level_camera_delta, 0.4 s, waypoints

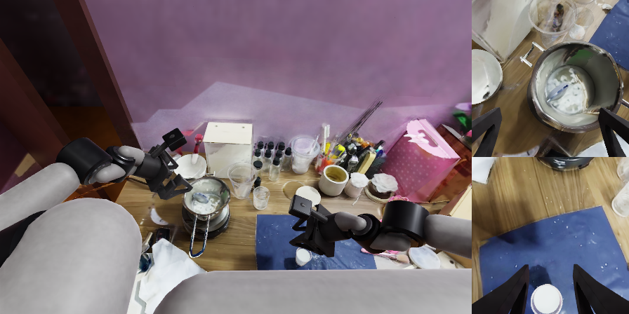R 147 559 270, -59 78 21, 33 0 94, 39. L -148 474 393, 55 77 34, 54 -2 -84, 89. Base. Camera 685, 0 71 70, 100 1 0

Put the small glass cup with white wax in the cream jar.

R535519478500500504501 L542503499494499508500 B500500499
